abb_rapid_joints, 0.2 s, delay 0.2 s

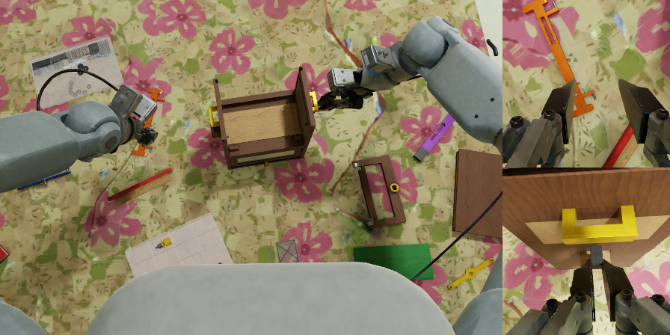R joints -6 52 -53 53 23 10 -63, 506 -156 180, -9 60 -80, 99 14 0, 9. L joints -6 -40 88 -85 -85 25 -12, 482 245 119, 32 -14 -94, -56 -82 -7, 37. Camera 97 6 1200, 26 0 -97, -2 -100 0
T_ROB_R: MoveAbsJ [-5.8,51.8,-53.3,53.3,23.3,10.3,-63.3], vmax, fine, tool0;
T_ROB_R: g_MoveTo 9.3;
T_ROB_L: MoveAbsJ [-6.1,-40.3,88.1,-85.1,-85.4,24.6,-12.2], vmax, fine, tool0;
T_ROB_L: g_MoveTo 37.1;

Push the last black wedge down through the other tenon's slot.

T_ROB_R: g_MoveTo 0.0;
T_ROB_L: MoveAbsJ [2.7,-42.4,84.1,-76.7,-92.6,13.2,-16.2], vmax, fine, tool0;
T_ROB_L: g_MoveTo 37.8;
